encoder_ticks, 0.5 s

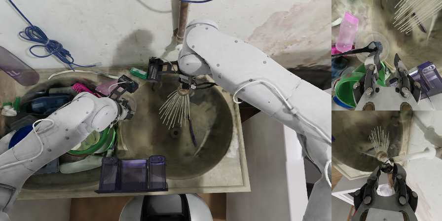R joints 31 -76 -27 -68 9 -30 70, 537 -75 249, 18 4 -98, 97 -16 18, 34. L joints 20 -47 -17 -98 19 16 -66, 476 141 112, 31 -21 -93, -57 -82 0, 34. Camera 239 -2 854, 30 -1 -96, -3 -100 0
2400,1182,1744,1277,2150,1706,2839,34,2274,1517,1853,933,2269,2230,1297,34

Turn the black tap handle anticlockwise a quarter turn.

2395,1186,1755,1266,1980,1453,2737,0,2274,1517,1853,933,2269,2230,1297,34
